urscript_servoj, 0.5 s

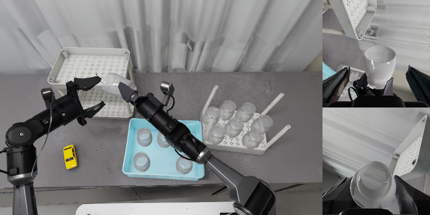R joints 48 95 -88 -1 -11 69, 378 101 355, 69 72 12, 36 -19 -91, 61. L joints 11 74 -90 -58 60 -42, 357 179 366, 75 -61 -25, 26 -9 96, 92. Camera 1 -8 852, 52 -1 -85, -2 -100 0
servoj([0.8306, 1.6588, -1.5437, -0.0172, -0.1998, 1.2032]) # right
rq_move(98) # right
servoj([0.1988, 1.2838, -1.5701, -1.0121, 1.0436, -0.7251]) # left
rq_move(18) # left

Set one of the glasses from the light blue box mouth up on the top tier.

servoj([0.8306, 1.6606, -1.5437, -0.0172, -0.1956, 1.2032]) # right
rq_move(126) # right
servoj([0.0924, 1.3213, -1.5929, -0.9390, 0.9242, -0.7745]) # left
rq_move(16) # left
